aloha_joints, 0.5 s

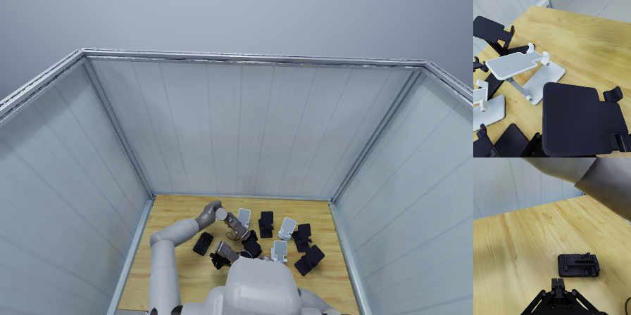R joints 11 21 -57 -122 16 49 5, 280 157 138, 34 80 -50, 92 -39 0, 0. L joints -69 20 102 -59 -34 -36 -58, 371 -58 53, -40 -72 -57, -69 65 -33, 10. Camera -59 59 1178, 68 1 -73, 4 -100 3
[-1.201, 0.348, 1.778, -1.022, -0.587, -0.633, -1.016, 0.14, 0.195, 0.364, -0.996, -2.132, 0.278, 0.851, 0.092, 0.00]

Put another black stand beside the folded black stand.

[-1.230, 0.372, 1.772, -1.072, -0.605, -0.598, -1.029, 0.00, 0.195, 0.364, -0.996, -2.132, 0.278, 0.851, 0.092, 0.00]
